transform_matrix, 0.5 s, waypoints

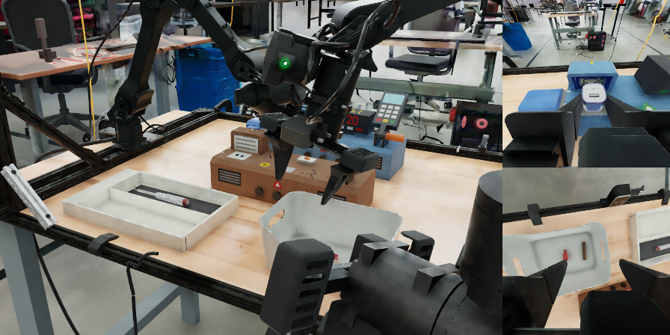R -239 -123 128, -15 21 -97, 18 97 18, 79. L 183 93 91, 86 -6 -50, -6 -100 0, 30. Camera -844 -372 426, 81 45 -38, 49 -87 -1
right matrix: -0.972 0.179 -0.153 -0.239 0.144 0.966 0.212 -0.123 0.186 0.184 -0.965 0.128; gripper: 0.079
left matrix: 0.502 -0.063 0.863 0.183 -0.029 -0.998 -0.056 0.093 0.864 0.003 -0.503 0.091; gripper: 0.030

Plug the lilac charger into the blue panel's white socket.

right matrix: -0.972 0.179 -0.153 -0.239 0.144 0.967 0.212 -0.123 0.185 0.184 -0.965 0.128; gripper: 0.080
left matrix: 0.502 -0.063 0.863 0.183 -0.032 -0.998 -0.054 0.093 0.864 -0.001 -0.503 0.089; gripper: 0.050
